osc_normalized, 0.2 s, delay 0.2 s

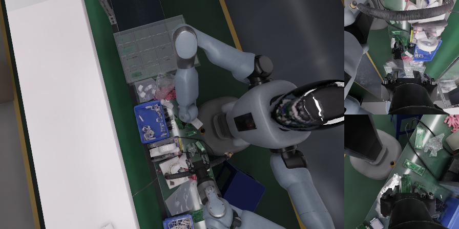R 302 -93 23, -6 10 -99, 87 49 0, 34. L 358 50 368, 0 -71 -70, 100 0 0, 45. Camera 436 -23 1200, -4 -13 -99, -96 27 0

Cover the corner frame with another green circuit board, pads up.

[0.000, 0.003, -0.018, 0.000, 0.000, 0.000, 0.33, 0.000, 0.000, 0.000, 0.000, 0.000, 0.000, 0.13]
